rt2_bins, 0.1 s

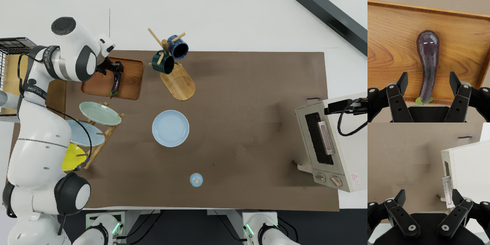R 538 -496 334, -1 0 -100, -2 -100 0, 87. L 779 338 71, 0 0 -100, -2 -100 0, 71. Camera 444 -6 866, 12 0 -99, 0 -100 0

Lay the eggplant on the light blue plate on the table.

0 128 128 128 128 128 128 0 128 128 120 128 128 128 47
